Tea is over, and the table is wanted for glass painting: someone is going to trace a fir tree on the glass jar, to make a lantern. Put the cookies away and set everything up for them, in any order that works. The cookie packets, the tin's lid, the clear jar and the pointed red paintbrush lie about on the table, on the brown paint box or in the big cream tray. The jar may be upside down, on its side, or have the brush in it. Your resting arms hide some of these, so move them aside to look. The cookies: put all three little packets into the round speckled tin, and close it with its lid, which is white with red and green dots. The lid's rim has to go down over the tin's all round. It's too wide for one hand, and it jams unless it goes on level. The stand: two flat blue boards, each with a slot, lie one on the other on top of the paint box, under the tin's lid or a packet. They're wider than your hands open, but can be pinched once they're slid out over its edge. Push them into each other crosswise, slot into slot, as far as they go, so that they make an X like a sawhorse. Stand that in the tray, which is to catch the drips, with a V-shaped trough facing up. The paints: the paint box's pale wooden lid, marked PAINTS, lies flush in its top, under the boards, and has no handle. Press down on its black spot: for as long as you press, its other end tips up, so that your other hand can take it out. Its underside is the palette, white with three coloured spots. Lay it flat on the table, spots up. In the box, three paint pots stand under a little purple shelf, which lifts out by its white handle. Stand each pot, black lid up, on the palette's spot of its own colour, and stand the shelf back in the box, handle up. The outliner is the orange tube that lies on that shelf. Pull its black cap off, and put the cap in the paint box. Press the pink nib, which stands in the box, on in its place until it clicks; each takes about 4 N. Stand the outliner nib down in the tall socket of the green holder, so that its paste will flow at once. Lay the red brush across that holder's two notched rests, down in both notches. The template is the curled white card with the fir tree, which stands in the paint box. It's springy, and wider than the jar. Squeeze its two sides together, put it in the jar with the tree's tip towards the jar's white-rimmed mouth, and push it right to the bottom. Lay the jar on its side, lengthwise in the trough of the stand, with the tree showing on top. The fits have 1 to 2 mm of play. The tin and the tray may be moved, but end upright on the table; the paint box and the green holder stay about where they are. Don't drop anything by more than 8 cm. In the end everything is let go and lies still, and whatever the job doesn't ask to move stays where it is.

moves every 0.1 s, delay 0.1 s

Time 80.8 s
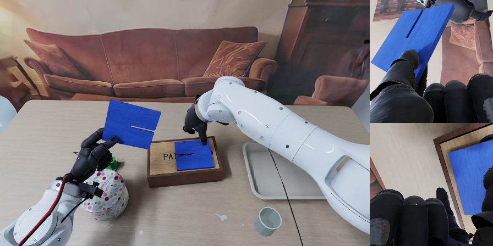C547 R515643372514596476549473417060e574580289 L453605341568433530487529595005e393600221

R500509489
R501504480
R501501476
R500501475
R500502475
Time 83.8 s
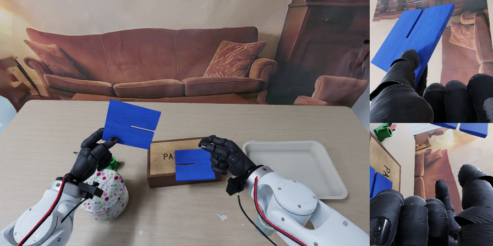C547 R511616338426448542512428432029e597603230 L453605341568433530487529595005e393600221

R518532484464520503500
R517539479463519502500
R515549477465516500500
R514552479468514499500
R506551493481508500500
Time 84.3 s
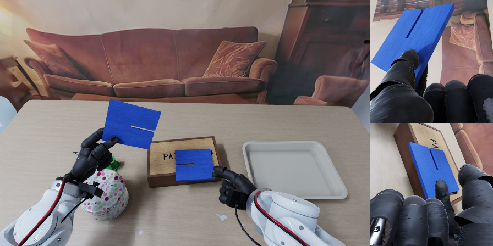C547 R521638329449491586500401489029e590607219 L453605341568433530487529595005e393600221

R499548506494503500500
R498530506
R498511501
hold
hold
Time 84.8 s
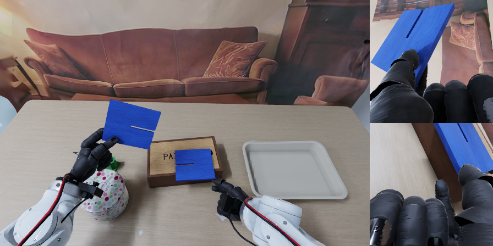C547 R521653330454501589499400501029e584610221 L453605341568433530487529595005e393600221

hold
R493500509501502501500
R487501517501504501500
R486500518500503501500
R490500515
R494500514
R494500513
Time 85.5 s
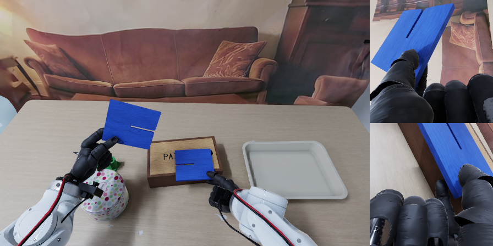C547 R516653337457500590500400500029e578613226 L453605341568433530487529595005e393600221

R496500508500500500470
R498500502500500500470
R500501500500500500495
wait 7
R500493494
R501486489
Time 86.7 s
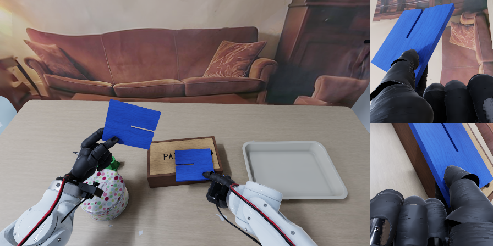C547 R515653339457500590500400500006e577614228 L453605341568433530487529595005e393600221

R507473491496500505498
R514465495492500509498
R525454504489501514498 L523510503
R530450507486500518498 L545520506
R534446512486501519498e529487527 L559525506
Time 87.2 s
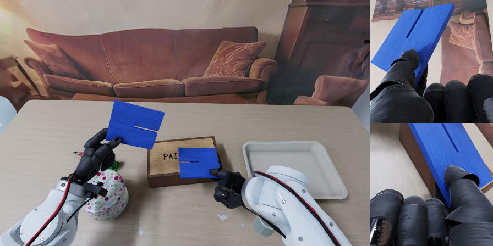C547 R520640335455508589516403517006e579613227 L458607342568433530487529595005e396603222

R535447512486501519498e547476532 L557524507
R525469508492501509498 L534514504
R513488506 L512505502
hold
hold
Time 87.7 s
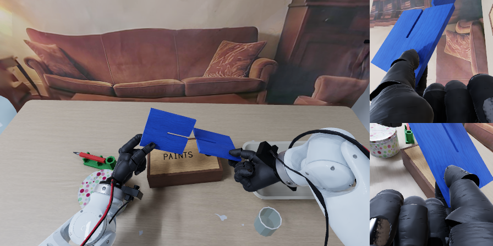C547 R530624338454512588535412531006e590608236 L475614343568432530488529595005e408611227

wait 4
R498498500500499501498 L503501500
R496498500 L505502500
R495499501e515489505 L506502500
R494499500499500501498e520486506 L506502500
R494499499 L507502500
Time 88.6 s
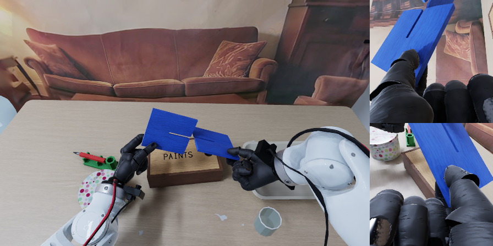C547 R529623338454512588536412531006e592606237 L477615344568433530487529595005e409611227

R492499499 L508503500
R494498500e512490506 L506502500
R493497500e515487507 L506502500
R494498499 L507502499
R493498498 L507502499
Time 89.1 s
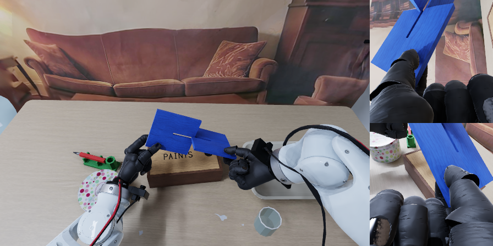C547 R526622338454512588536412532006e598601240 L480616344568433530487529595005e411612228

R493498499 L507502500
R492497500e508492507 L507503500
R493497500e510489507 L506502499
R495498499 L506502499
R492498499 L507502500
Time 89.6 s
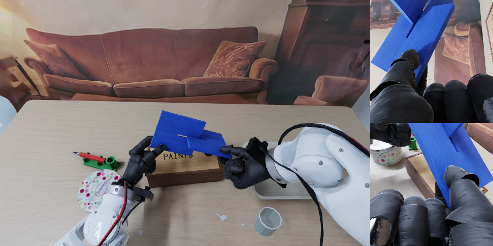C547 R523621338453512588536412532006e600599242 L482617344568433530487529595005e413613229

R493497499 L507502500
R496498500e504495504 L504501500
Re506494503
hold
hold
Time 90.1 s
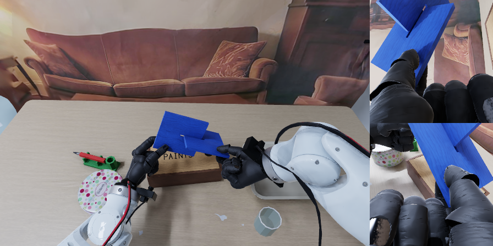C547 R522620338453512588536412532006e601598243 L484618344568433530487529595005e414614229

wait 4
R499500500 L501500499
R499500500 L501500499
R499501499 L501499498501500500500
R498501499 L501499498
R497500499e505494503 L502501499
R496500499e505494504 L503502499
R496499499 L504501499
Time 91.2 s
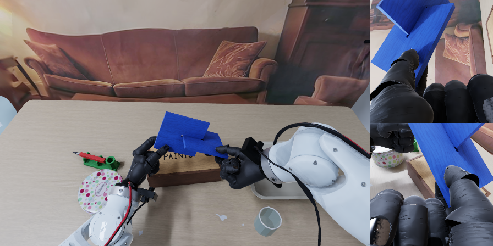C547 R521620338453512588537413532006e602597244 L485618344568432529487528595005e415614229

R496498499 L504501499
R495497500 L505501500
R492497499 L507503500
R490496498 L509503499
R489495498e502496506 L511504497
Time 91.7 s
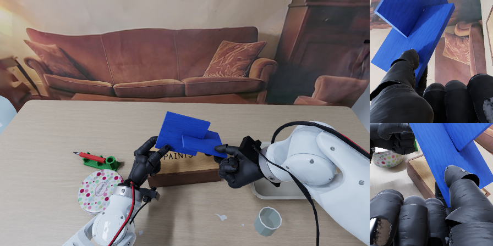C547 R520620338454513588536412532006e602596245 L485618345567432531485528595005e416614230

R500500500500500500498 L500500500500500500500
R500500500 L500500500
hold
hold
hold
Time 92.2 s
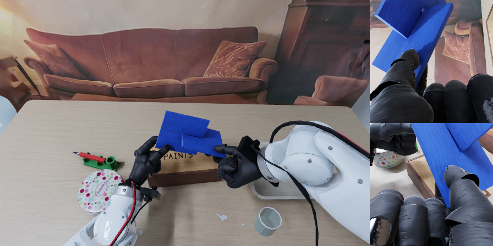C547 R519620338454513588536412532006e603595247 L485619345567432531485528595005e416614230

R500500499498498500498 L500500498
R502500499497496501498 L499499497500502502500
R503500499496494501498 L498497496499502502500
R504501500496494501498 L498497496499502502500
R503500502498497500498e507490507 L499498498
R502500502e507490505 L500499500
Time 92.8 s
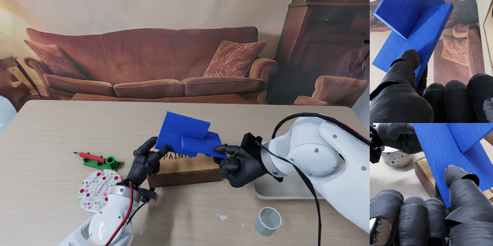C547 R519620338447517583535415539006e603593249 L485618344569434529487529595005e414614229

R500500501 L502500500
R499499500 L502500500
R496498500 L505501500
R494497500 L507502499
R492496500e502496505 L508502499
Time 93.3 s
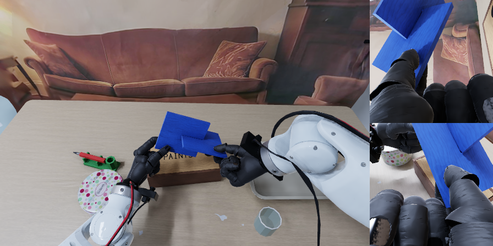C547 R519620338448518583534415540006e604591250 L486619344569434530486529595005e415614230

R492496500e502494506 L509502498
R494497500 L507502500
R495497499 L506502500
R494497500 L506502500
R493497500 L506502500
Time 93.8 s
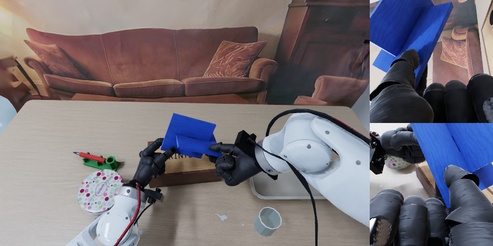C547 R516619338447518583534415540006e604590253 L490620344570434529487529595005e417615230

R493497500e501496505 L505502500
R494497500e502494506 L505502500
R494496500 L506502500
R495496500 L506502500
R497498500 L503501500
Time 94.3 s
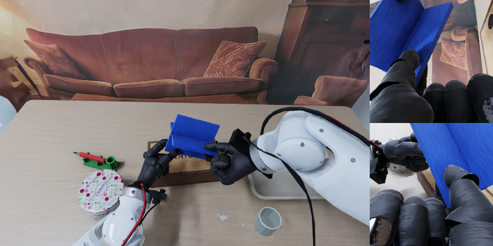C547 R513617338447518583534415540006e604590255 L492621344569434529487529595005e419615231

R498499499
R498499499
R498499499
R498499499
R498499499
R498499499
R499499499
hold
Le490496510
Le480492520
L502500500e476488526
L502500500e478487528
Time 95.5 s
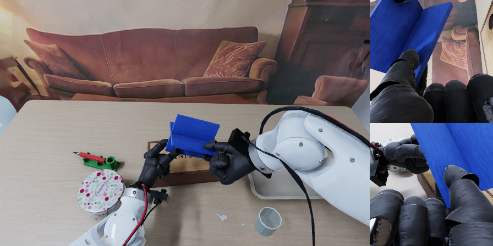C547 R512617338447518583534415540006e604590255 L492621344569434530486529595005e414612237

L502500500e480485529
L502500499e482484530
L502500499e485483530
L502500499e487482531
L502500500e490481532
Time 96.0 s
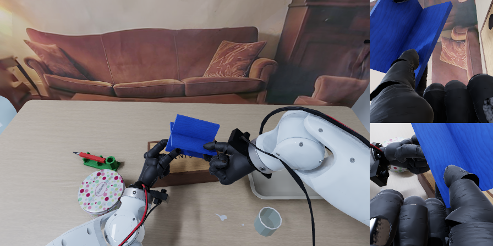C547 R512617338447518583534415540006e604590255 L492621344569434530486529595005e406606250

L502500500e493480532
L502500499e496479531
L502500499e498479531
L502500499e501478531
L502500500e504478531
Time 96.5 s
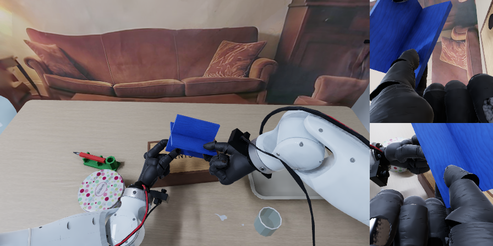C547 R512617338447518583534415540006e604590255 L492621344569434530486529595005e403596266

L503499500e507478530
L503499499e510478529
L502499499e513477528
L503499499
L503499499
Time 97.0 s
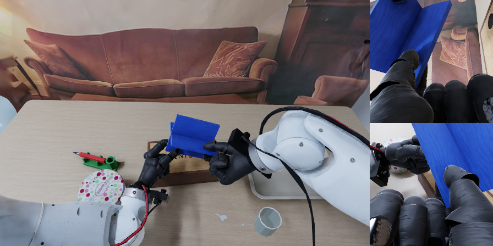C547 R512617338447518583534415540006e604590255 L492621344569434530486529595005e407586279

L502499499
L502499499
L502499499
L502499499
L502499499
L502499499
L502499499500500500530
L502499499500500500530
L501500500500500500518
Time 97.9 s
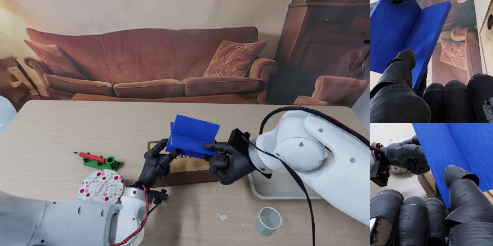C547 R512617338447518583534415540006e604590255 L493621343570434529487529595018e407584280

L497501503
L496501503
L496501503
L496501503
L496501503
L496501503
R515488506500504502499 L493503501
R530475512500506505499 L491506498
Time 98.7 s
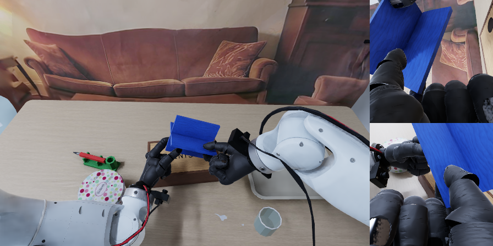C547 R513616338448518583535415540006e605589254 L494621343570434529487529595027e407584280

R543474515502516512499 L489506493484495501505e478496487
R547481513502524518499 L489504490468490502505e467485487
R550499506500528517499 L493494486462488500500
R552507505499530515499 L497489487463489500500
R555518502495531510499 L496489489464489501500
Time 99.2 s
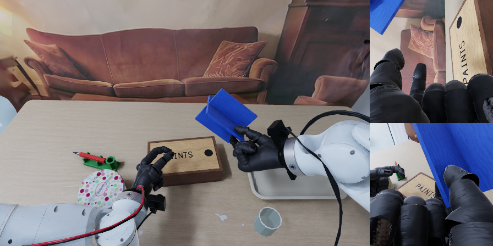C547 R537608345484505599570430515006e615581239 L487626339564464568470570565031e398578277

R558524500492531506499 L496489491465489501500
R556528498486529501499 L496497492465489501500
R555531497481527498499 L495506493465489501500
R550531496477522497499e493515501 L496530495473491501500
R548532496474520497499e489522508 L495550499482493501500
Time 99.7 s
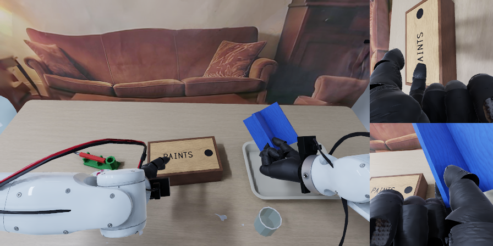C547 R563621344529528591573432497006e617577232 L484630334550513586461591509031e396571280

R545536498473519499499 L495541497490496501500e509502506
R543541498472517501499 L497515498497499501500e504491507
R535546497476513502499e486518523 L499498502
R528543499481510501499e484520520
R514536499489505501499
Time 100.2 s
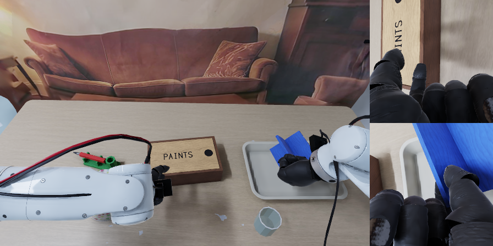C547 R584644341552566555574434510006e611586240 L483641333546524586459591496031e400571283

R506527501496502500499 Le503489506
R502524500 Le503487508
R501524499
R500517498500501500527
R498510497500500500527
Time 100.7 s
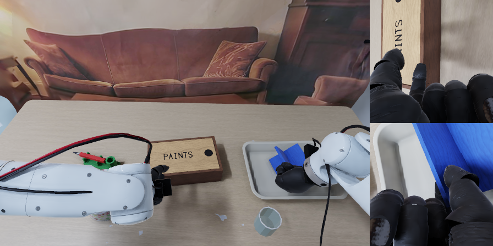C547 R585655341552567552574434510008e608591242 L483641333546524586459591496031e400568285

R500505498500500500516 Le503492505
R501502499 Le503492505
R501502499
R501502499
R501501499
